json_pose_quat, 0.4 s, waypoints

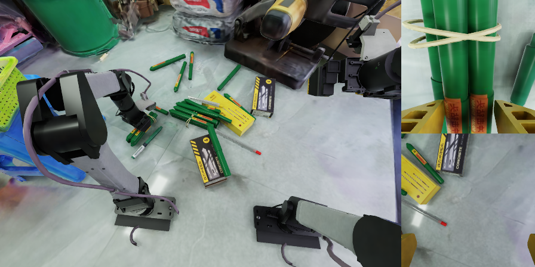R 271 -265 320, 47 2 -88, 2 -100 -1, 94. L 296 322 44, -2 -1 -100, -44 -90 2, 41. Camera -31 10 618, 47 9 -88, 10 -99 -5
{"right": {"position": [0.271, -0.265, 0.320], "rotation": [0.010, -0.970, -0.010, -0.245], "gripper": 0.094}, "left": {"position": [0.296, 0.322, 0.044], "rotation": [0.007, 0.974, -0.225, -0.009], "gripper": 0.041}}

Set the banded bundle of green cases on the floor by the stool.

{"left": {"position": [0.298, 0.322, 0.044], "rotation": [0.004, 0.974, -0.227, -0.010], "gripper": 0.037}}
